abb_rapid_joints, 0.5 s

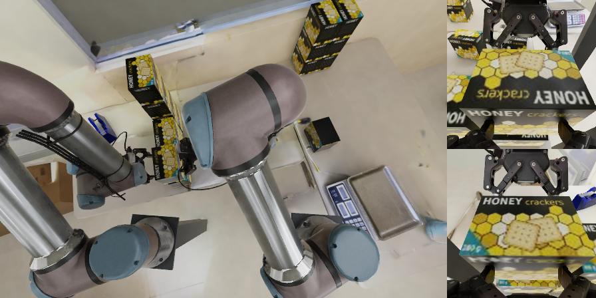R joints 122 -36 123 -190 -52 112, 309 231 263, -13 62 -77, 98 21 0, 88. L joints 113 -40 146 -190 -129 -79, 286 335 264, 12 -62 -77, -98 -20 1, 88. Camera 83 1 1175, 29 4 -96, -1 -100 -4
T_ROB_R: MoveAbsJ [122.4,-36.1,123.0,-190.3,-52.0,111.8], vmax, fine, tool0;
T_ROB_R: g_MoveTo 87.6;
T_ROB_L: MoveAbsJ [113.4,-39.7,146.1,-189.8,-129.4,-79.3], vmax, fine, tool0;
T_ROB_L: g_MoveTo 87.6;

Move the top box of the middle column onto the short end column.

T_ROB_R: MoveAbsJ [122.6,-30.5,119.7,-192.9,-51.5,111.7], vmax, fine, tool0;
T_ROB_L: MoveAbsJ [112.5,-32.1,143.0,-194.6,-129.9,-80.0], vmax, fine, tool0;
